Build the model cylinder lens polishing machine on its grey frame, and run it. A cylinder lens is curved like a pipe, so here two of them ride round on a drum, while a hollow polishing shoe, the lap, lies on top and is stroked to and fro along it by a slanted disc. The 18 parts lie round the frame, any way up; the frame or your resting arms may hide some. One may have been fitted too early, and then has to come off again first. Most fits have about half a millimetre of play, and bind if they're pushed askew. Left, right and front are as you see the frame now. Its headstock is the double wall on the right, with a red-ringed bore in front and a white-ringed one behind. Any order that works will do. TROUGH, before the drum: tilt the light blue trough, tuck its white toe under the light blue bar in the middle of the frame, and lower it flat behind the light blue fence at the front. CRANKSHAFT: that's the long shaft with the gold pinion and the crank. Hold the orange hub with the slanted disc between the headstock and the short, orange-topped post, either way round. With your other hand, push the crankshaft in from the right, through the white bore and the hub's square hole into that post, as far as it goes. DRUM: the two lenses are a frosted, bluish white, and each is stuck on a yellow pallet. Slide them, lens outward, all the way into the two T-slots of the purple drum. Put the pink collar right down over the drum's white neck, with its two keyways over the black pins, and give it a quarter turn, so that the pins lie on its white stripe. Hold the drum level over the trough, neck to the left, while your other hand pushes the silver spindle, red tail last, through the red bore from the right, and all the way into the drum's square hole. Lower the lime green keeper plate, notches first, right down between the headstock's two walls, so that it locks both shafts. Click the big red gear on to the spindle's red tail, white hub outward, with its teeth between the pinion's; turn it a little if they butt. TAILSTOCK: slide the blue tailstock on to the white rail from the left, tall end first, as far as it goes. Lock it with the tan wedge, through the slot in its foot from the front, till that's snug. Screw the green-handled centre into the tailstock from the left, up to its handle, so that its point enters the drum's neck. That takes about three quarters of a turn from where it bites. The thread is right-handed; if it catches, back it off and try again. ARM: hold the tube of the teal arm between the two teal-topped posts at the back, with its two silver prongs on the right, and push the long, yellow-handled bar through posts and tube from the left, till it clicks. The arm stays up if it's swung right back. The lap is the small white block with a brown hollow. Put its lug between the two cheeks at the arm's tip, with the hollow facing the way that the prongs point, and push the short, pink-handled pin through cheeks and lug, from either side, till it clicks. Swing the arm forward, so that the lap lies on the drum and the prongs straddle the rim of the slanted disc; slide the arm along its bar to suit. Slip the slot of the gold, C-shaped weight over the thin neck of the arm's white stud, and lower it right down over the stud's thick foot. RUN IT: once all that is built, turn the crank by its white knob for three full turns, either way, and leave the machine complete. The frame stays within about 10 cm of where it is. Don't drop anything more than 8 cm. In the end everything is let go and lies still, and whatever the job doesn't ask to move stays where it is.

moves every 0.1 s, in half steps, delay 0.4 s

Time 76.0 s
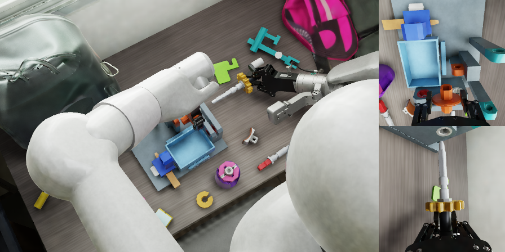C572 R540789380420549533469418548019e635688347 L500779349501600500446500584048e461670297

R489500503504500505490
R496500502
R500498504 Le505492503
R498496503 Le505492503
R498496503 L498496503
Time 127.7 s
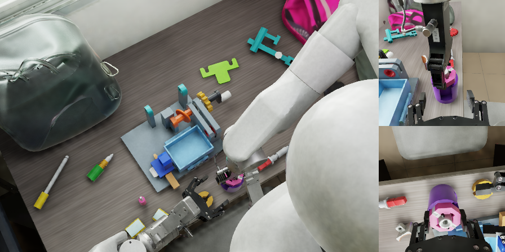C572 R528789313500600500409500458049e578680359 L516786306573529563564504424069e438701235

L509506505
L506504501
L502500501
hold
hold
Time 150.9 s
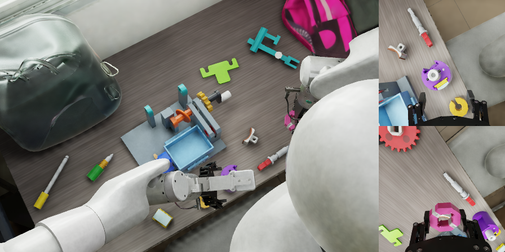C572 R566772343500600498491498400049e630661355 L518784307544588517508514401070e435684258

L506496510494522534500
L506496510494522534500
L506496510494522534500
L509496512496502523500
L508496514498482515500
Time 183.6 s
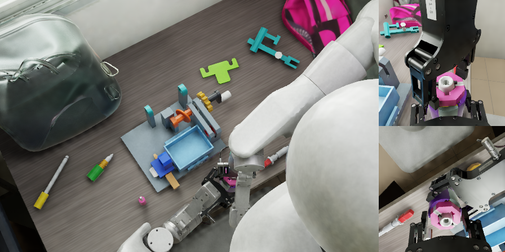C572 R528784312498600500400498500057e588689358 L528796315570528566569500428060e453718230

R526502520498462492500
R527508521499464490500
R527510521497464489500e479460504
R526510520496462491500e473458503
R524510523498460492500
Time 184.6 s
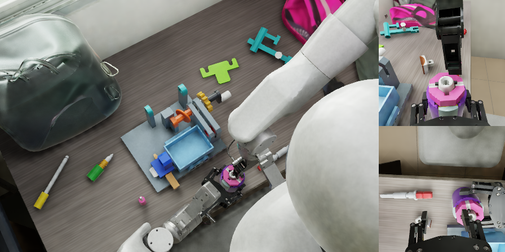C572 R540783318515599496422509438057e583672361 L528796315570528566569500428060e453718230

R520512517498466492500
R521510515498468492500
R513506510499482495500
R504502505e506508501
Re511510502 L500470500
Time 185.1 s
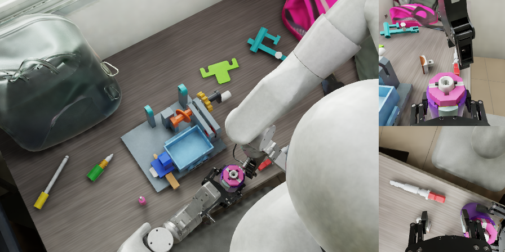C572 R546787321524597499448512416057e579671361 L528796315570528566569500428060e453718230

L500446500
L498454503
L497470505510510506490
L497478505519522511490
L495476509524526514490
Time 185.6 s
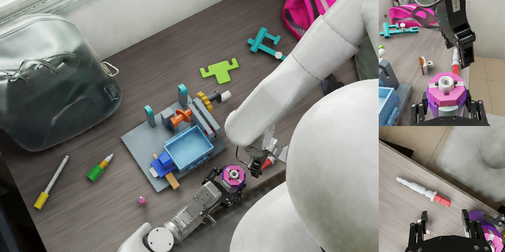C572 R548787322526597500455512412057e578672361 L528792315570528566569499428060e451716229

L493480508525526517490
L493478508523528516490
L490480508523528516490
L489482510525526517490e494494515
Re509508501 L492482509525526517490e496496514
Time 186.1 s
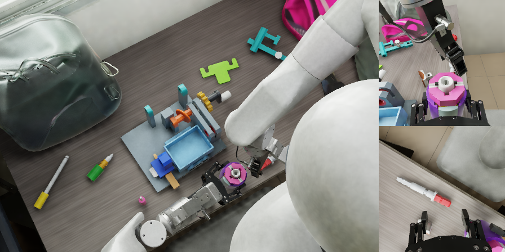C572 R548787322526597500455512412057e579672361 L528786315578526557554518418060e447713231

Re509508501 L493486512516514509490
L493486512514512508490
L496488507515516511490
L494486510515516511490
L493486512517516510490
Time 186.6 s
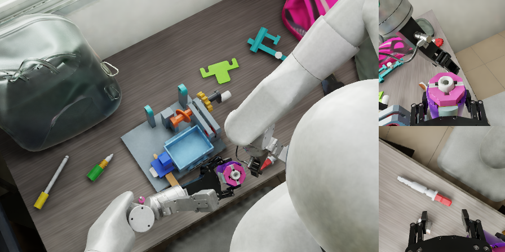C572 R548787322526597500455512412057e579672361 L526782316585528544532539413060e445711235

L491486511519518511490
L491486511516516512490
L494490510510508506490
L499492506
L501496503
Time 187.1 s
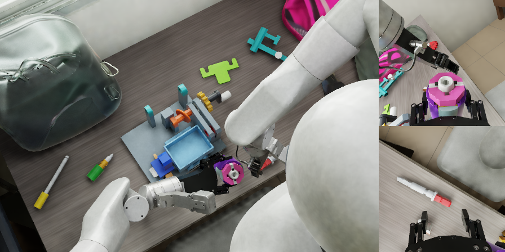C572 R548787322526597500455512412057e580673361 L524780316589532533512554417060e444709238

L501496503
L501498503
L501498503
hold
hold
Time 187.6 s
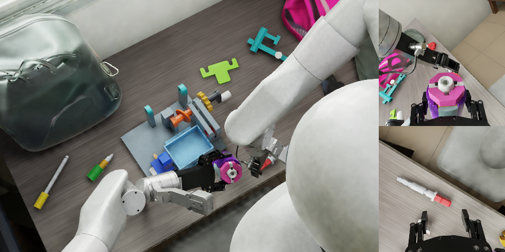C572 R548787322526597500455512412057e580673361 L524779317589533532509557418060e444708240

L495494504509512508490
L489490507519522516490
L485486514524526519490
L485490514524526519490
L485490514524526519490
L485490514524524519490
L484490516525524517490
L486490515525526517490
L485494517524524519490
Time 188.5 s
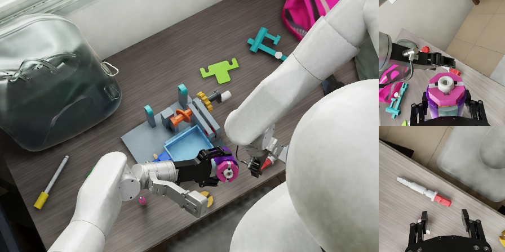C572 R548787322526597500455512412057e580673361 L521778318589542519482570431060e443707245

L484494516524524519490
L485492514525526517490
L486492515525526517490
L486494515524524519490
L486494515524524519490e491474527
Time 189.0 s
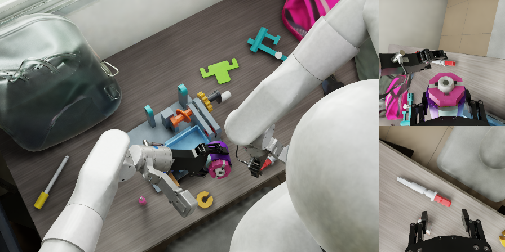C572 R548787322526597500455512412057e580673361 L517777321584554509455577455060e442705250

R498502499498488499500 L486496515525526517490e489468531
R497504498498476496500 L485500514524526519490
R497506494495470493500 L486500513521526519490
R497508494496466491500 L487498511521526519490
R496508495496466491500 L487498514524526519490e488462528
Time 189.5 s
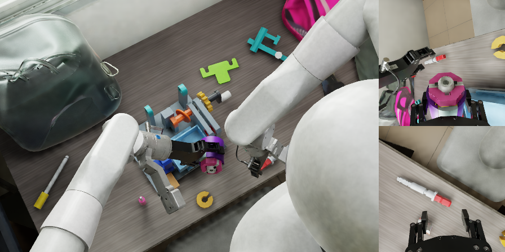C572 R548787323526597501458512410057e578673360 L513777324575566503435575485060e442701255

R495506493495466493500 L488500512524526519490e487454530
R497506494495466493500 L481502512523528520490
R497508494496464491500e479522488 L484502511523528520490
R497508494496464491500e482526487 L487502514523526520490
R495508488493466491500 L488502512521526519490
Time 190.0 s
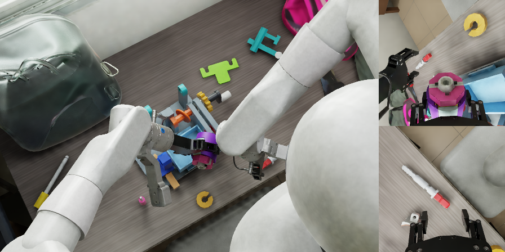C572 R547789322532595506486511401057e571674358 L509778326563578501423562515060e440695260

R496508491493466491500 L488504512521526519490e498462524
R495508493495466493500 L488504512521528519490e498460524
R496508491495466493500 L484504511522528522490
R496508491493466491500 L486506513521528519490
R498508492493466491500 L487506511521528519490
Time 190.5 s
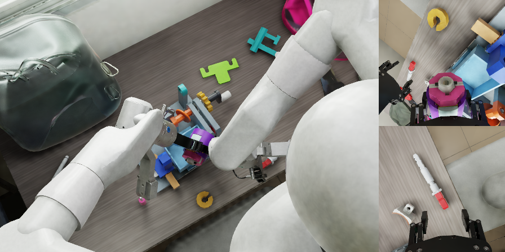C572 R546790321536592513519507402057e566678355 L505779329549587504421542544060e439689265

R501510491495468493500 L487506511518526520490
R503506495499480495500 L494504506512516512490
R501504503500484496500 L497504505510514511490
R501508505499484495500 L491506507513518514490
R502508504499484495500 L493504508513518514490
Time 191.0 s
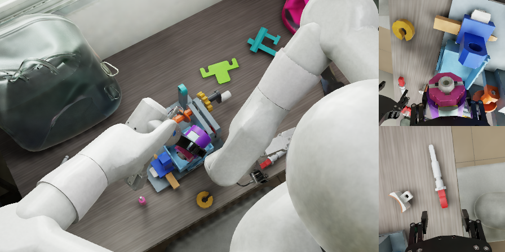C572 R545793320537591520549500413057e560681351 L501781332533594510430517570060e439682269

R501504505501490498500 L493506508514518513490
L493508508515520514490
L495506504510514511490
L501500503504506505490
L501498503
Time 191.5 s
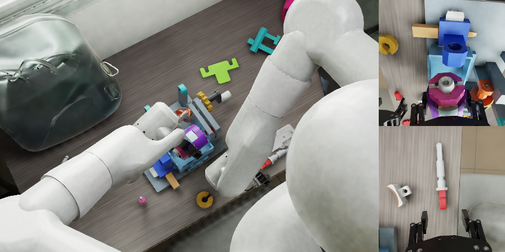C572 R546794320537590524558497419057e555679348 L499783333525596515439503579060e439681271

hold
hold
hold
hold
hold
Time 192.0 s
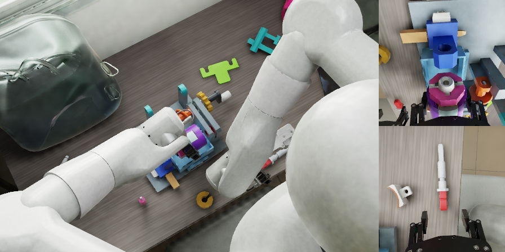C572 R546794320537590524559498419057e555679348 L498783334521596518444496583060e440680272

hold
R505516503498500499472
R509528508498502499472
R518530508499504497481
R514520504499502497495
R511518502
R508516502
R510516503
R508514502
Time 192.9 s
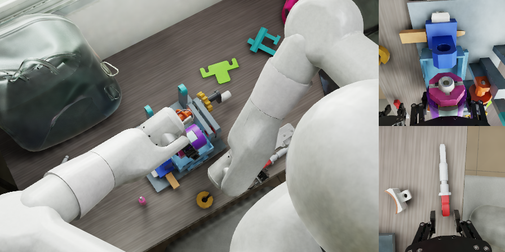C572 R547799322537590524559497419030e556682348 L498783334521596518444496583060e440680272

R508514502
R509514501
R509514501e514518504
R506508501e514514504
R504504498
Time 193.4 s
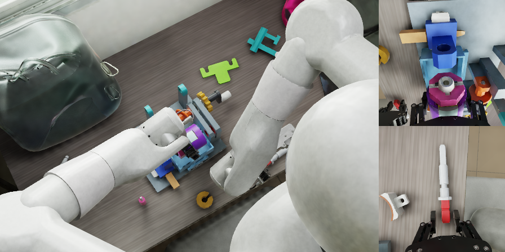C572 R549802323537590524559497419029e557684348 L498783334521596518444496583060e440680272

hold
hold
R500500500500502500471
R500500500500502500471
R500500500500500500482
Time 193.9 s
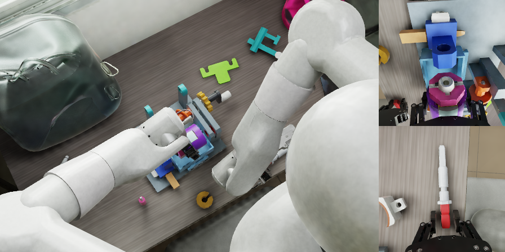C572 R550804323538590524559497419029e558686348 L498783334521596518444496583060e440680272

R500500500500500500487
R500500500500500500487
R500500500500500500487
hold
hold
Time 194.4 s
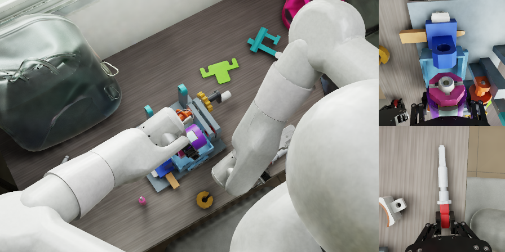C572 R550804323538590524558497419014e559685349 L498783334521596518444496583060e440680272

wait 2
R500472500
R500442500
R495444504501514505490
R493462508505528512490
R497472510505536512490
R498472508505536512490
R496472511505538512490e542478527 L500500500502500501490
R498472511505538512490e551486528 L500502500504500505490
R499476509504538514490
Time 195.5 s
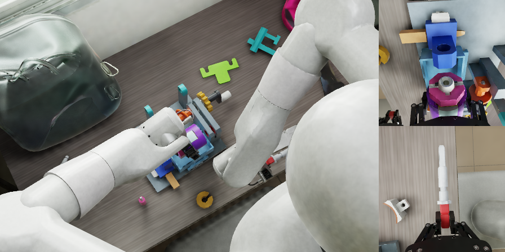C572 R550794322537591518543500410014e561677353 L498783334521596518444496583060e440680272

R498476511504538514490 L504500498
R498474515505538512490
R499476518505538512490e561494519
R498478520505538512490e568502519
R501482514503540511490
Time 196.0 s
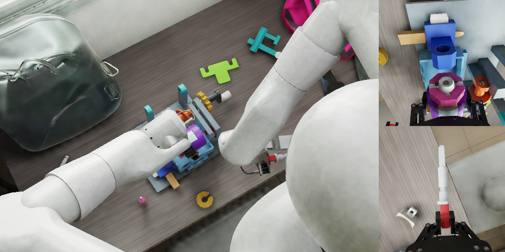C572 R549788324531595509510506401014e571672358 L498784334519596520444494583060e440680271

R500482516503538511490
R498482520502538513490
R499484522502538513490
R499484522505538512490
R499486522505538512490
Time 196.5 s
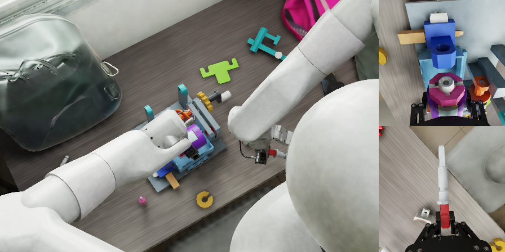C572 R549783328524597503475509403014e584669362 L498783334519596520444494583060e440680271

R499488525503538511490
R499490525503540511490
R498492524504540514490
R498494524504538514490
R498494524503538511490
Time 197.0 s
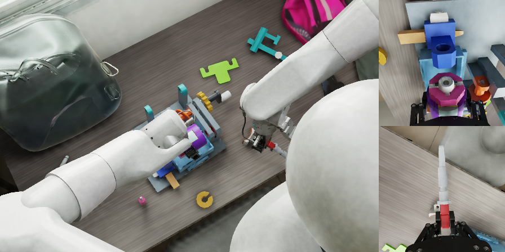C572 R548780333514599499444507418014e597667363 L498783334519596520444494583060e440680271

R499496522501538510490
R499498522502538513490
R500500523495538509490
R500500521488538505490
R497502529486538504490
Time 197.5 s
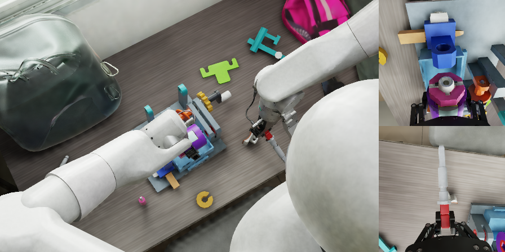C572 R547778340503600500419502442014e608667362 L498783334519596520444494583060e440680271

R498502527486538504490
R498504527486538504490
R498504527486538504490e527518490
R498506527486538504490e527520490
R501510526486538504490
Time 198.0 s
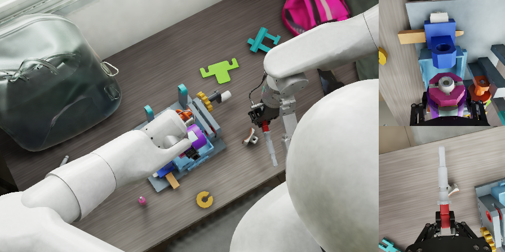C572 R547778346497600491404494473014e616668361 L498783334519596520444494583060e440680271

R499510525486538504490
R499510525486538504490
R499510525486538504490
R499512525487538502490
R499514525487538502490
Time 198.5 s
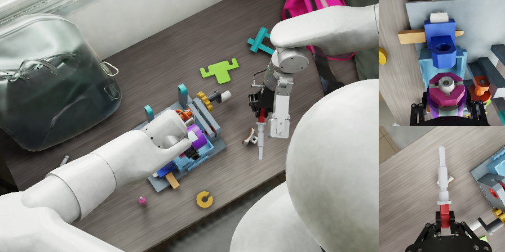C572 R546779352488597480401490507014e621672359 L498783334519596520444494583060e440680271

R500514523486538504490
R501516522486538504490
R501516522486538504490
R501518519485538503490
R501520519486536501490
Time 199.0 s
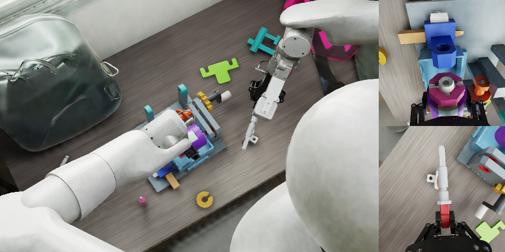C572 R545782357477594474409490540014e624674357 L498783334519596520444494583060e440680271

R502514513493522500490
R500512507495518501490
R499512506492522502490
R502514508492522502490
R501510505495514501490
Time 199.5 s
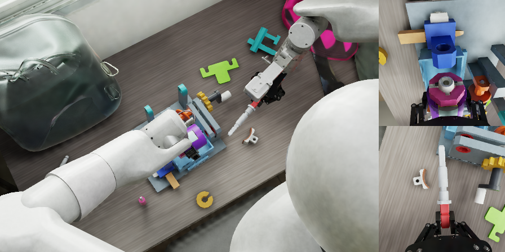C572 R545786362467590471425494566014e626678356 L498783334519596520444494583060e440680271

R502510504496514500490
R500512504493518500490
R501514503492520502490e511518490
R502512501496514500490e508516491
R504508498498506499490
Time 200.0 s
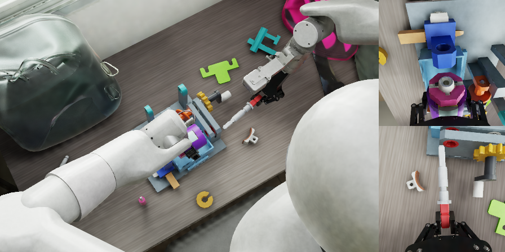C572 R544788363461588472436497577014e627680354 L498783334519596520444494583060e440680271

hold
hold
hold
hold
R491500495502500504490 L498514499
